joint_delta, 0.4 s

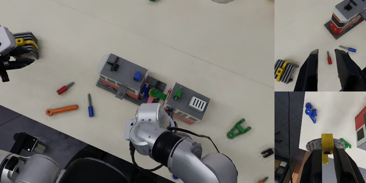R joints -144 -38 110 -24 55 61 73, 200 -92 190, -7 -37 -92, 94 29 -19, 14. L joints -159 126 -118 -1 -34 54 -84, 242 310 255, 57 -46 -68, -62 -79 1, 23. Camera 105 -42 946, 23 10 -97, 40 -92 0

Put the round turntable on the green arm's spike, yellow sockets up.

R492642411473421408400486 L500500500500500500500501
